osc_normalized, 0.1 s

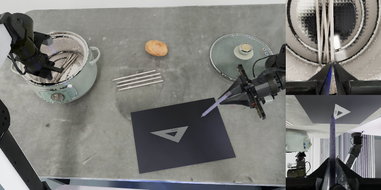R 316 -159 138, -21 88 -42, -97 -23 1, 9. L 398 392 106, 7 -2 -100, -28 -96 0, 3. Camera -3 6 720, 49 9 -87, 7 -100 -7

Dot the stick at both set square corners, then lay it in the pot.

[0.000, 0.000, 0.000, 0.000, 0.000, 0.000, 1.00, 0.001, 0.000, -0.020, -0.004, 0.012, 0.008, 1.00]
